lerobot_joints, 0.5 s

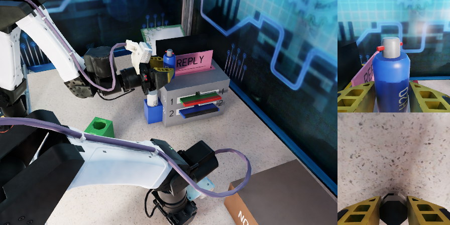R joints 12 101 61 -38 -3 -1, 333 -221 22, 17 10 -98, 26 -97 -6, 26. L joints -35 107 46 68 -32 4, 447 100 211, 99 -5 10, -5 -100 -1, 34. Camera 160 -514 658, 32 67 -67, 91 -41 3
{"right_j1.pos": 12.1, "right_j2.pos": 101.4, "right_j3.pos": 60.6, "right_j4.pos": -38.3, "right_j5.pos": -3.2, "right_j6.pos": -1.1, "right_grip.pos": 28, "left_j1.pos": -35.0, "left_j2.pos": 106.6, "left_j3.pos": 46.1, "left_j4.pos": 67.6, "left_j5.pos": -32.3, "left_j6.pos": 4.2, "left_grip.pos": 36}

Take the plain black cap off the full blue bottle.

{"right_j1.pos": 12.0, "right_j2.pos": 101.0, "right_j3.pos": 57.9, "right_j4.pos": -32.7, "right_j5.pos": 0.4, "right_j6.pos": 0.2, "right_grip.pos": 0, "left_j1.pos": -35.0, "left_j2.pos": 111.7, "left_j3.pos": 44.4, "left_j4.pos": 72.5, "left_j5.pos": -30.7, "left_j6.pos": 3.6, "left_grip.pos": 0}
